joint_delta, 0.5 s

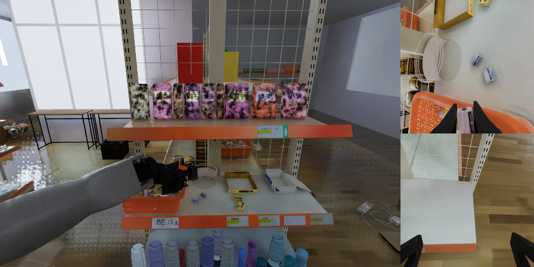R joints -2 -6 1 61 1 -9 -3, 607 -294 -440, 80 -10 -59, -1 -99 15, 89. L joints 78 47 -81 -87 16 18 34, 780 118 112, 61 -50 -61, -73 -5 -68, 17. Torso joints -298. Base. Camera 142 61 517, 95 0 -31, 0 -100 0

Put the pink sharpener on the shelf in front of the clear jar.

L551416423511370649495486 B500500500
